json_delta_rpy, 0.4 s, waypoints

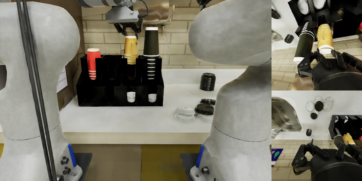R 354 -284 396, 50 2 -87, -2 100 1, 88. L 559 27 314, 57 -18 -80, 28 96 -2, 53. Camera -324 -5 340, 94 1 -34, 1 -100 0

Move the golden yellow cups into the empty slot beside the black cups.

{"left": {"position": {"x": 6.0, "y": -2.3, "z": -56.5}, "rotation": {"roll": 0.5, "pitch": -0.1, "yaw": -0.1}, "grip": 0.15}}
